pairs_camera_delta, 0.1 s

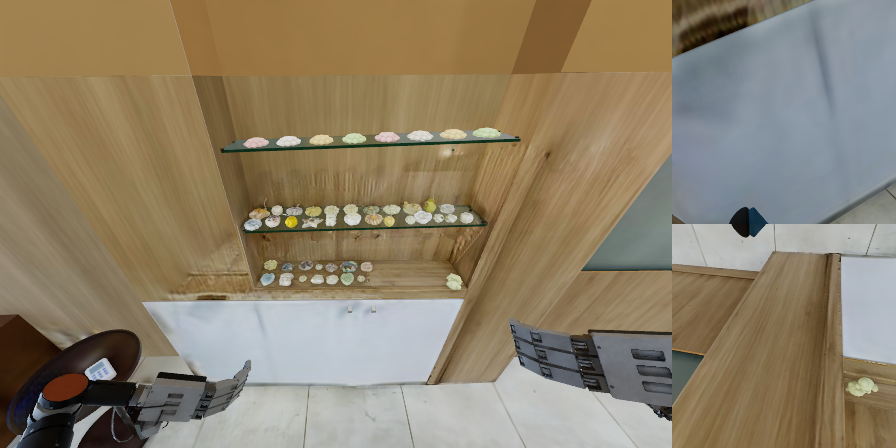R 551 294 488, 54 14 83, 76 35 -55, 140, tips -102 -33 150, -162 -199 128, -133 -217 126, -104 -236 124. L -421 466 699, -26 -16 95, 96 -12 25, 145, tips -105 36 147, -157 205 127, -127 221 126, -95 235 127. Base. Camera 691, -1 -85 -53

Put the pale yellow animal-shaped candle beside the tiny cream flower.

R: position x=+0 y=+0 z=+0 rotation rx=+0.0 ry=+0.1 rz=+0.0 grip=+1 thumb thumb_x=+1 thumb_y=+0 thumb_z=+0 index index_x=-1 index_y=-1 index_z=-1 middle middle_x=-1 middle_y=-1 middle_z=-1 ring ring_x=+0 ring_y=+0 ring_z=+0 | L: position x=+0 y=+0 z=+0 index index_x=+0 index_y=+0 index_z=+0 | base forward=+8 left=+6 turn_left=+0.0
